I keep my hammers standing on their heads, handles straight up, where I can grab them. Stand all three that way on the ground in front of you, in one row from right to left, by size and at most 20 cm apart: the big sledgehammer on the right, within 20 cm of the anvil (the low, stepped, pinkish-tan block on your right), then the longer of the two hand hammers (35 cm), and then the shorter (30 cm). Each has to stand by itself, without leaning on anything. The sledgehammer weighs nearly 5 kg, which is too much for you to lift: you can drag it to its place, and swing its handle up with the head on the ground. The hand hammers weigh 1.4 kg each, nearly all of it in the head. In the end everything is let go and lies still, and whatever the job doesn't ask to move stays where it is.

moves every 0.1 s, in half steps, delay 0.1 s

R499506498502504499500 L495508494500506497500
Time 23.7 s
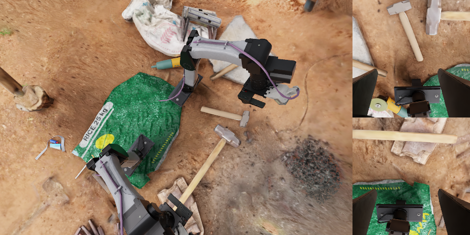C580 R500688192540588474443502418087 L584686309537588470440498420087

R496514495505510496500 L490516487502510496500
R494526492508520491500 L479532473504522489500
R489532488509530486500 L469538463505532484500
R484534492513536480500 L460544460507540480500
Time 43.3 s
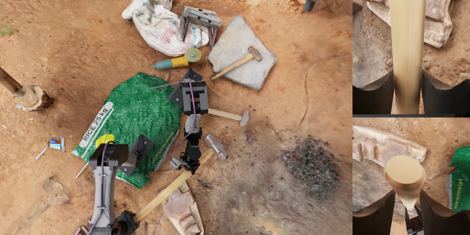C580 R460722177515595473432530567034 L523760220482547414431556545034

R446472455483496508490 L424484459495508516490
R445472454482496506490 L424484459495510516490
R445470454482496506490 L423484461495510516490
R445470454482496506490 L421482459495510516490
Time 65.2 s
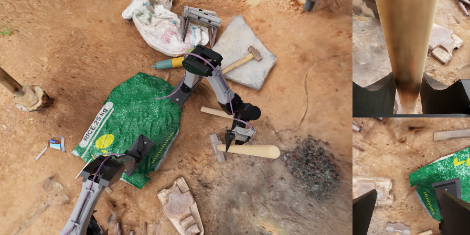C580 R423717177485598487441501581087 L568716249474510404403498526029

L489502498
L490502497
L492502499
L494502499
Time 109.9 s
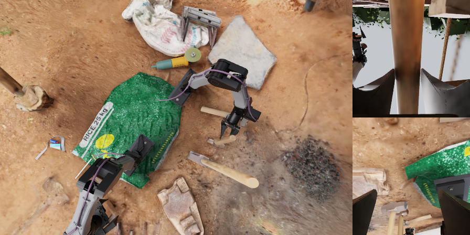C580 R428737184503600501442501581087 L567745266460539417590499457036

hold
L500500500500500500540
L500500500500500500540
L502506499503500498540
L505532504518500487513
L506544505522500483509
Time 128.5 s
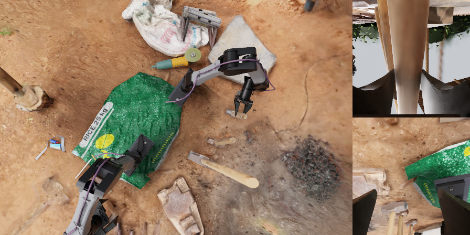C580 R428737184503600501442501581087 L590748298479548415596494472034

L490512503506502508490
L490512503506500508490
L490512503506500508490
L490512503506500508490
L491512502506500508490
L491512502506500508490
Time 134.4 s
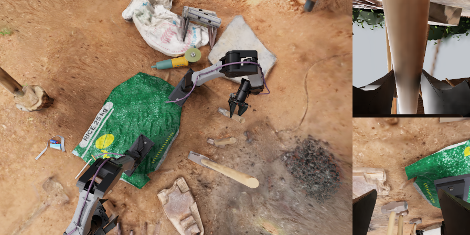C580 R428737184503600501442501581087 L583749296471544415596509472034

L537398479472472486490
L537392479469472489490
L537386479467474490490
L536382478464476489490
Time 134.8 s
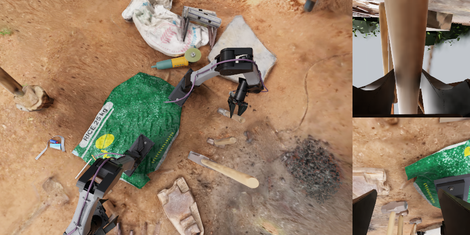C580 R428737184503600501442501581087 L583749296478550416598507479034

L535384476460480490490
L532384476457484490490
L529386475454486489490
L529386475453486488490
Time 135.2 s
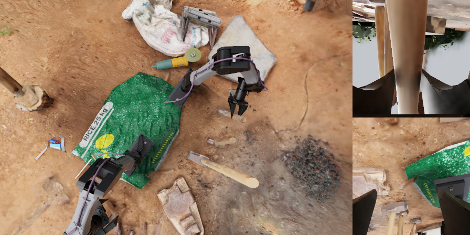C580 R428737184503600501442501581087 L584749296481553417598508482034

L529386475453486488490
L529386475453488488490
L526388475452488489490
L526394475451488492490
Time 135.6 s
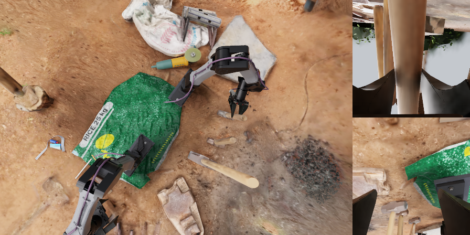C580 R428737184503600501442501581087 L584746296483553417598506483034

L526404475452490493490
L525414476454490495490
L524420479456490495490
L524426482459490496490
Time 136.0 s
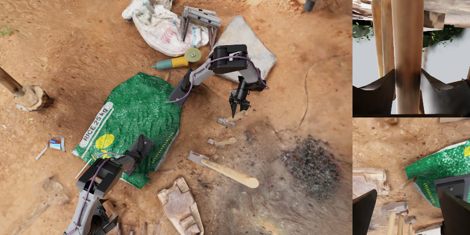C580 R428737184503600501442501581087 L585743295484551416599504483034

L524430482459490496490
L520436483460492497490
L515442484463492501490
L512450486467492500490
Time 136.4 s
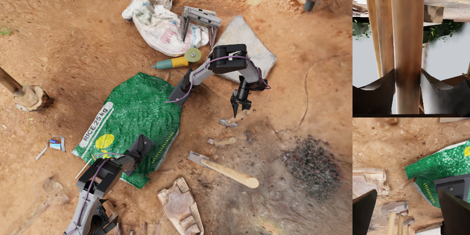C580 R428737184503600501442501581087 L587740294486546413599501485034

L509456488471494502490
L508462491476494501490
L507468492478496501490
L505472494481496502490
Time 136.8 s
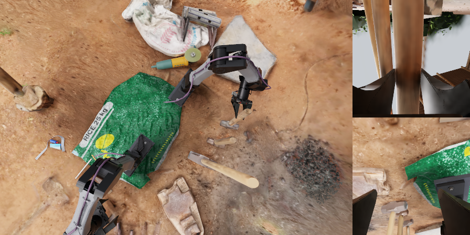C580 R428737184503600501442501581087 L587738294487543411599501486034

L505472494481496502490
L505474494483496500490
L505474494483496500490
L505476494484496502490
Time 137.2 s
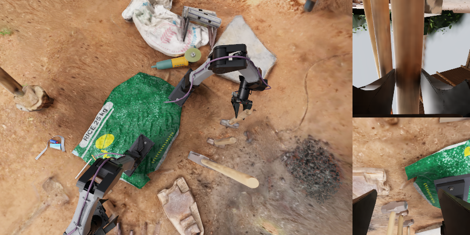C580 R428737184503600501442501581087 L587738294487542410599501486034

L505476494484496502490
L505476494484496502490
L505476494484496502490
L505476494484496502490
L505476494484496502490
L505476494483496500490
L505476494483496500490
L504476495484496502490
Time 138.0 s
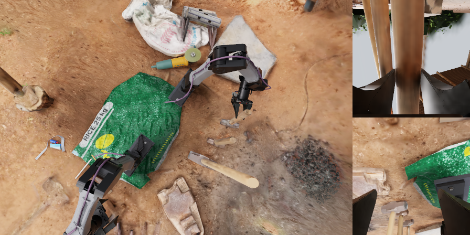C580 R428737184503600501442501581087 L587738294487542410599500486034

L504476495484496502490
L504476495484496502490
L502476496484496502490
L501480494487496502490
L502486493490496503490
L501494494494496502490
L498502494497498502490
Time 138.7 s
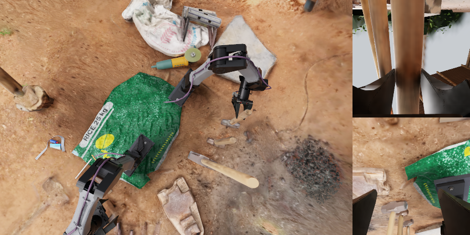C580 R428737184503600501442501581087 L588738293488543410599499486034

L494508495
L492512493495498504490
L492514493494498505490
L494514492492498506490
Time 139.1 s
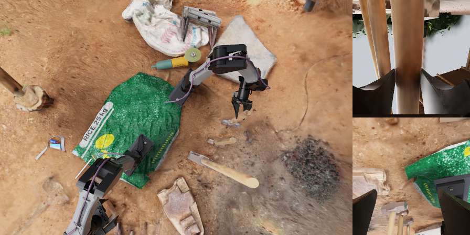C580 R428737184503600501442501581087 L588741294490545411599497487034

L494508492492500509490
L491510492492500509490
L493514490490500507490
L492518493492500509490
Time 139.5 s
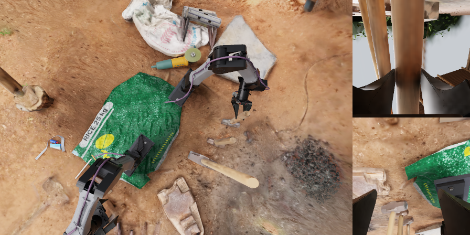C580 R428737184503600501442501581087 L588742294490546412599497487034

L492522493492500509490
L492524493493500510490
L491522494493500510490
L490516493493500510490
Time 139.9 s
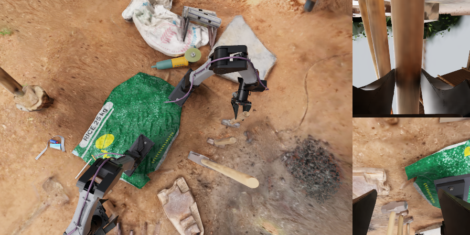C580 R428737184503600501442501581087 L588744293490546412599496487034

L490510493492500509490
L490510493490500510490
L490508493490500510490
L491508492490500510490
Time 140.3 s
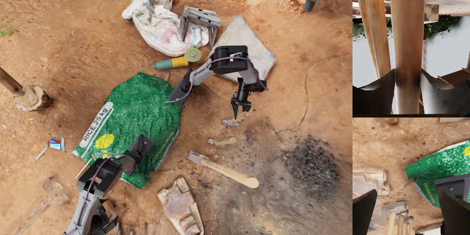C580 R428737184503600501442501581087 L588745293490546412599497487034

L491508494492500509490
L491508494493500508490
L490508497498500507490
L492506499499500506490
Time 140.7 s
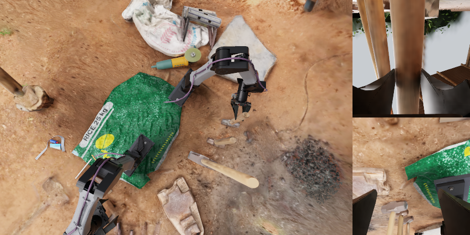C580 R428737184503600501442501581087 L588745293490542410599497487034

L493506500
L496506501
L497506502
L498506501
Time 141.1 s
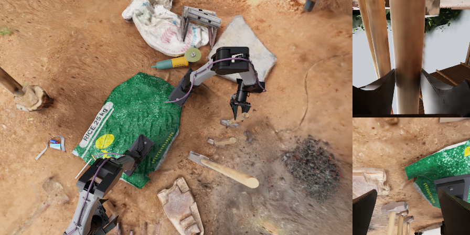C580 R428737184503600501442501581087 L587744292489540409599499488037

L498506501
L498506501
L498506501
L498506501
L498506501
L498506501
L498504501
L498504501
L498504501504500502540
L498504501504500502540
L498506501503500500540
L499518506511502494515
L499522506514502495511
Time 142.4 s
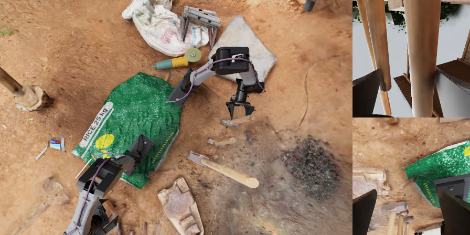C580 R428737184503600501442501581087 L587742292489536407599502489082

L499522506514504495500
L499520506514502495500
L501518504511502494500
L501514504509502496500
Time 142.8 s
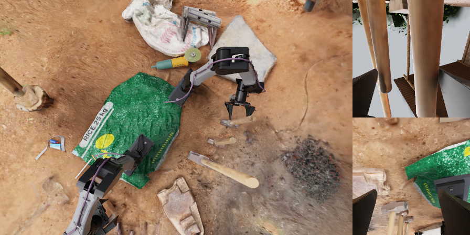C580 R428737184503600501442501581087 L587744292489539409599501488086

L501502514
L504492525
L509478546502498496500
L521470564500496490500
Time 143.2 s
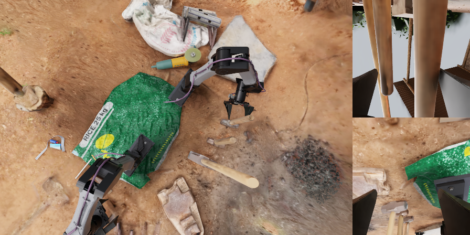C580 R428737184503600501442501581087 L585743294486541410599507487087

L528464577499492486500
L527464572498494481500
L523472558498496481500
L523470558498494481500
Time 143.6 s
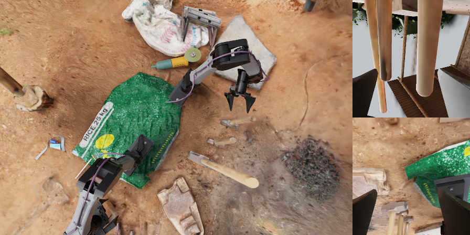C580 R428737184503600501442501581087 L587738305490541409599506492087

L524466565499492486500
L523468560500490487500
L522474549502492486500
L515484529502496489500
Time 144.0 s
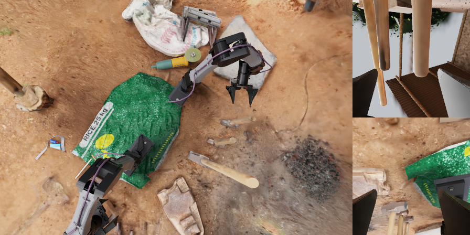C580 R428737184503600501442501581087 L589733313495541409600504496087

L514488519500498490500
L514490512500498490500
L514490512500498493500
L514492512500496493500
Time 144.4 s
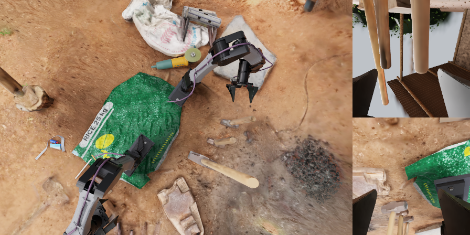C580 R428737184503600501442501581087 L589733314495541409600503496087

L514492512500496493500
L512494509
L508494504
L506496501
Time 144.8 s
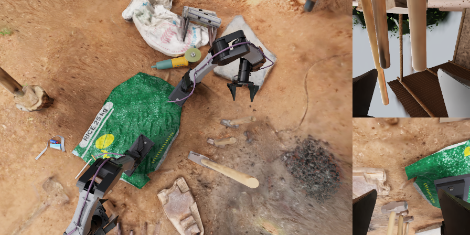C580 R428737184503600501442501581087 L590732315497542409600500497087

L503496500
L503496500
L503498500
hold
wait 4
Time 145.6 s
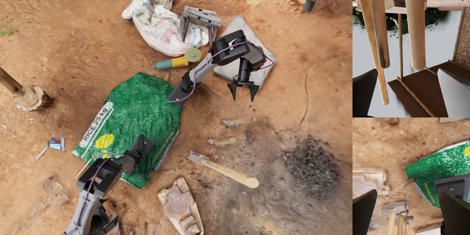C580 R428737184503600501442501581087 L591732316498541409600500497087

hold
hold
hold
hold
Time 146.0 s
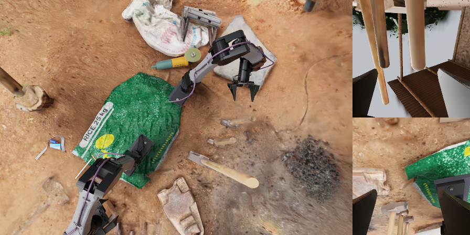C580 R428737184503600501442501581087 L591732316498541409600500497087

hold
hold
hold
hold
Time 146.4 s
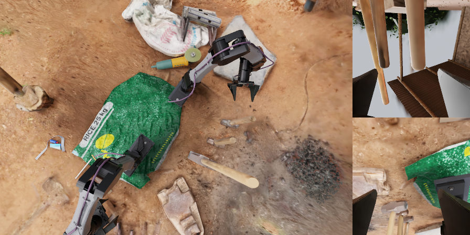C580 R428737184503600501442501581087 L591732316498541409600500497087

done
